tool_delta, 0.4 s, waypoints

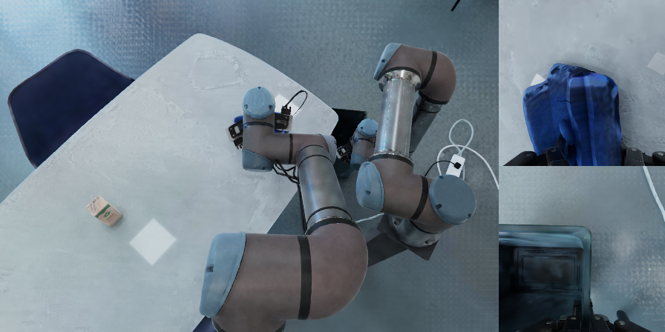R 463 1480 705, 1 100 7, -9 7 -99, 6. L 36 979 551, 4 96 28, -14 28 -95, 52. Camera 1740, 0 91 41, 100 0 0

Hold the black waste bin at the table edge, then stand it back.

R500499500500500499494 L501501499499500501449
